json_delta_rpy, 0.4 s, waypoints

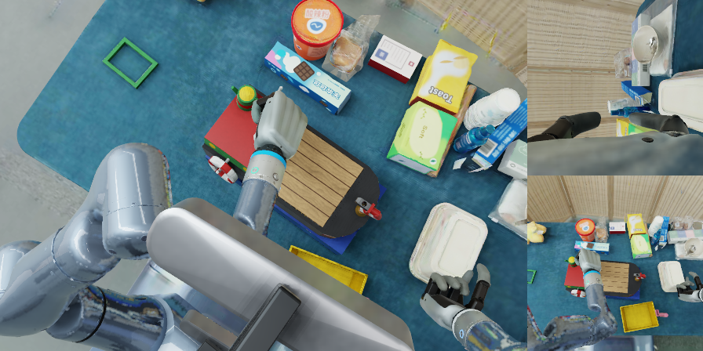R 413 -317 225, 94 -20 -27, -28 -5 -96, 32, tips -15 100 119, -28 129 135, -31 81 85, -49 78 81, -63 79 64. L 402 140 249, -8 15 -99, 100 1 -8, 29, tips 17 98 119, 36 124 135, 29 80 71, 47 78 67, 63 84 55. Camera 216 14 1083, 14 10 -99, 58 -82 0

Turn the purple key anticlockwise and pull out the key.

{"right": {"position": {"x": -0.2, "y": -0.2, "z": -0.1}, "rotation": {"roll": -0.1, "pitch": 0.0, "yaw": 0.1}, "grip": 0.31}, "left": {"position": {"x": -14.4, "y": 29.7, "z": -10.8}, "rotation": {"roll": -27.1, "pitch": 4.8, "yaw": -2.6}, "grip": 0.00, "thumb": {"thumb_x": -0.1, "thumb_y": -0.1, "thumb_z": 0.2}, "index": {"index_x": 0.0, "index_y": -0.4, "index_z": -0.1}}}
